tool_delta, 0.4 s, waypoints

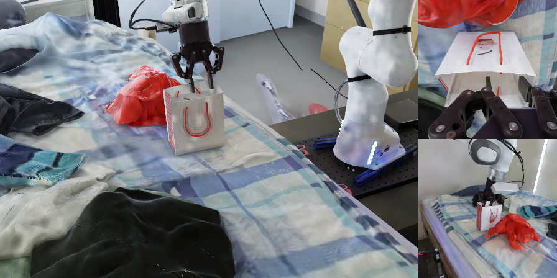R -15 575 1086, 13 95 -29, 94 -3 34, 46. Camera 735, 0 56 83, 100 -1 0

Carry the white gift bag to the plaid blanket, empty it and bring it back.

R481478457503480506499
